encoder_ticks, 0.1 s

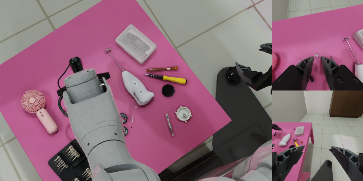R joints -138 -76 86 -108 9 2 -1, 253 -194 170, 80 14 -58, 15 -99 -3, 79. L joints 74 -76 -68 -47 -20 32 0, 458 220 29, 43 -5 -90, -13 -99 0, 20. Camera 81 246 1133, 24 -13 -96, -48 -88 0
477,1186,3026,823,2155,2070,2034,79,2885,1178,1279,1514,1817,2415,2051,20

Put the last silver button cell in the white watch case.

477,1186,3026,823,2155,2070,2034,79,2868,1174,1285,1545,1821,2401,2041,22
